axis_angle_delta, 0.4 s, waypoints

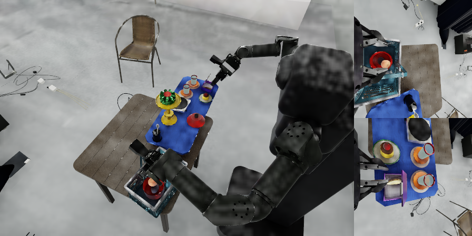R 459 -433 218, 48 7 -87, -5 -99 -11, 25. L 553 377 295, 50 -12 -86, -19 -98 2, 55. Camera 228 750 1192, 26 -60 -75, -92 -39 0

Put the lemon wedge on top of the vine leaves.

right position: -0.4 -2.2 -0.7; rotation: 0.27 -0.96 -0.05 1.2; gripper: 2.4
left position: -3.0 -10.1 1.8; rotation: -0.14 -0.43 -0.89 7.5; gripper: 5.5
